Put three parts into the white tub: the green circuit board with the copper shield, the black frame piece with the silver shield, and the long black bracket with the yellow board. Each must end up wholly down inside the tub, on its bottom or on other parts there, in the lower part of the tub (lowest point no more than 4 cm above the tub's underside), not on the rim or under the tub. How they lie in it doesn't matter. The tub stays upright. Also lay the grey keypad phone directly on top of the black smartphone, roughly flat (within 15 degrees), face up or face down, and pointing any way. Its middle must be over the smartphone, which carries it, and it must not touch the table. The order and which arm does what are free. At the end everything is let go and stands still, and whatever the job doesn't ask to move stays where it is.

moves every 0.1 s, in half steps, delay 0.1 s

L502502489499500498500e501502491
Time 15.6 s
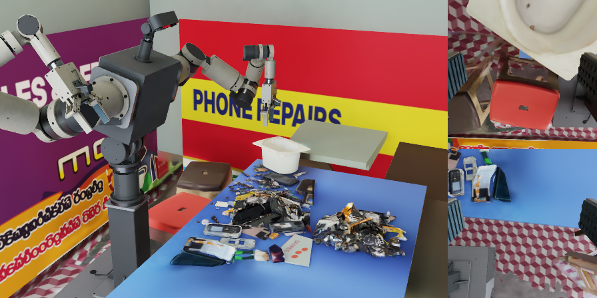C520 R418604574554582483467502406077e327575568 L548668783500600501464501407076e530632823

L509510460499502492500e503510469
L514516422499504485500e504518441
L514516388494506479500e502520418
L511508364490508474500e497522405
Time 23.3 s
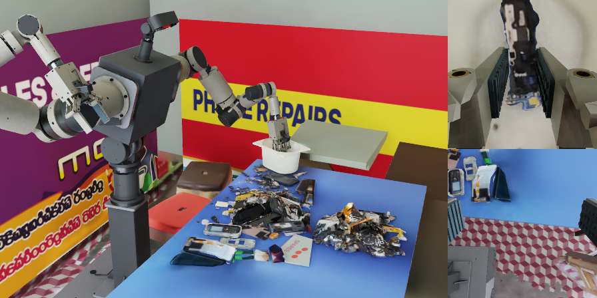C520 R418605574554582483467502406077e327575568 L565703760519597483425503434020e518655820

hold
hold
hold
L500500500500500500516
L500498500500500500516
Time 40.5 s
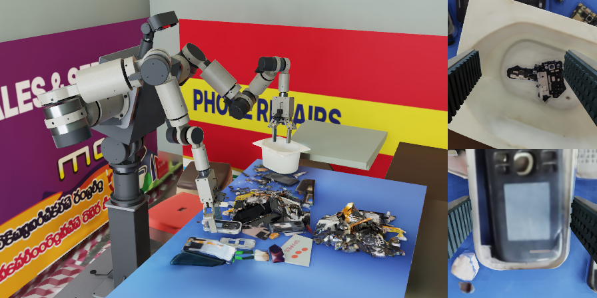C520 R494704623520598496478500402064e450568624 L559677751497598479421511561060e527641800

R502472499e492478478
R502472499e491478476
R500472500
R501472502
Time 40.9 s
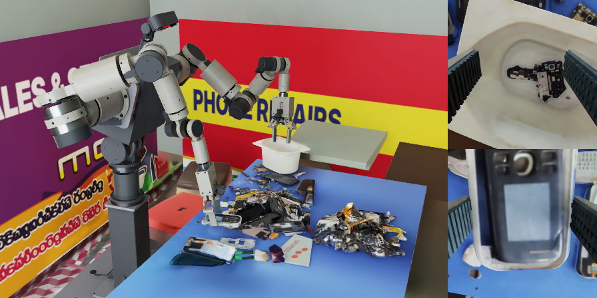C520 R494698623520598496479500402064e448564621 L559677751497598479421511561060e527641800

R501484502
hold
hold
hold
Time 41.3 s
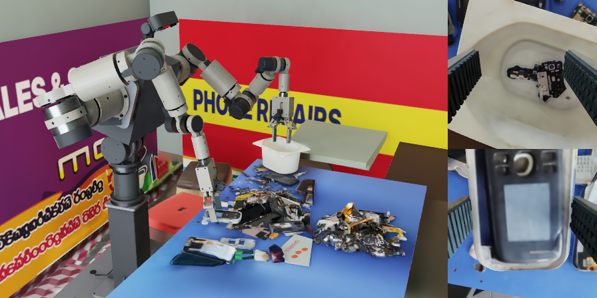C520 R494695623520598496478500402064e447562619 L559677751497598479421511561060e527641800

R499500513499492503490e501502497
R494502551500474506490e506506498
R488502599503452507490e510512498
R487492631503436507490e513516500
R489480643502426506490e516518498
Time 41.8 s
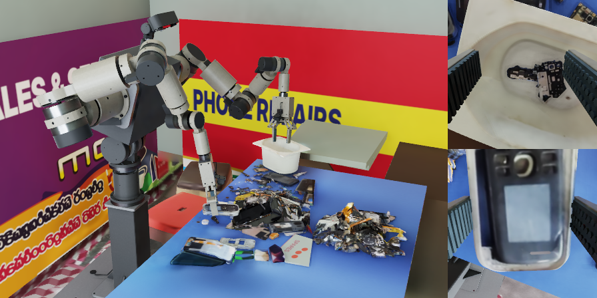C520 R492695638516599501506500400064e449563619 L559677751497598479421511561060e527641800

R494466645504424500490e516520496
R500456632505432496490e516520496
R506454609504444492490e513520495
R507460581504458492490e511516496
